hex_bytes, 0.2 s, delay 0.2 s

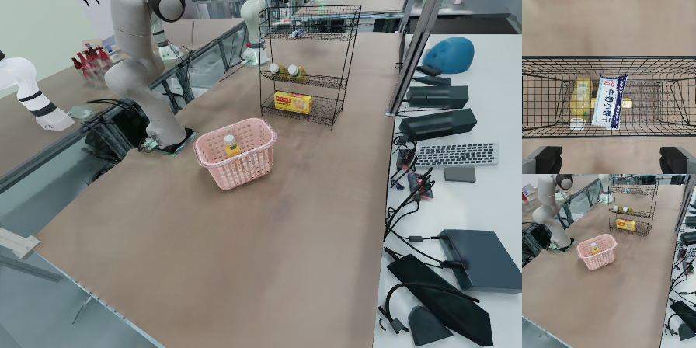R 113 172 1021, 0 100 1, 87 0 -50, 73. Camera 655, -9 75 66, 99 12 0

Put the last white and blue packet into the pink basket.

8677ED92C80080080012F
